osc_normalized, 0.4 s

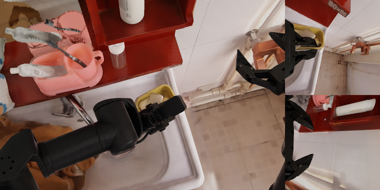R 483 -344 177, 94 23 -26, 25 -97 4, 95. L 423 -143 -135, 30 -52 -80, -95 -26 -18, 6. Camera 166 17 902, 30 -8 -95, -24 -97 0

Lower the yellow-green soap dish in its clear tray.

[0.000, 0.000, 0.000, 0.000, 0.000, 0.000, -1.00, 0.385, 0.056, -0.330, -0.009, 0.006, 0.000, 1.00]
